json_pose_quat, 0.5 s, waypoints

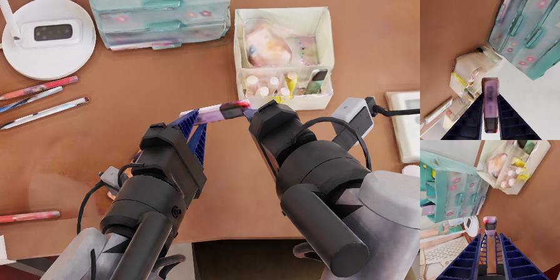R 400 -73 214, 74 18 -65, -56 -37 -74, 30. L 439 1 148, 82 -38 -43, 56 36 75, 22. Camera 141 16 873, 34 -4 -94, -11 -99 0
{"right": {"position": [0.400, -0.073, 0.214], "rotation": [0.298, -0.773, 0.477, -0.295], "gripper": 0.030}, "left": {"position": [0.439, 0.001, 0.148], "rotation": [0.516, 0.546, 0.645, 0.141], "gripper": 0.022}}

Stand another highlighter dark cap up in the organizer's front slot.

{"right": {"position": [0.432, -0.061, 0.184], "rotation": [0.297, -0.773, 0.477, -0.295], "gripper": 0.034}, "left": {"position": [0.439, 0.001, 0.149], "gripper": 0.011}}
